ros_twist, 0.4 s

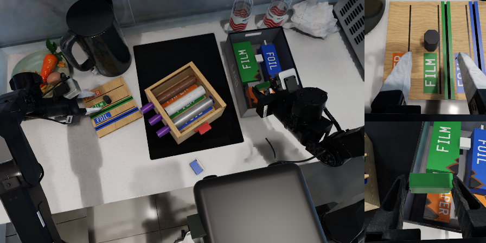R 377 -251 145, 86 9 -50, 10 -100 0, 42. L 504 246 49, 19 -76 -62, -97 -24 0, 46. Camera 162 40 743, 29 -7 -96, -24 -97 0

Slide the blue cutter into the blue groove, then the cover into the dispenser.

right_twist: {linear: {x: 0.000, y: 0.000, z: 0.000}, angular: {x: 0.00, y: 0.00, z: 0.00}}
right_gripper: {position: 0.000}
left_twist: {linear: {x: 0.008, y: -0.012, z: -0.008}, angular: {x: 0.00, y: -0.01, z: 0.01}}
left_gripper: {position: 0.047}
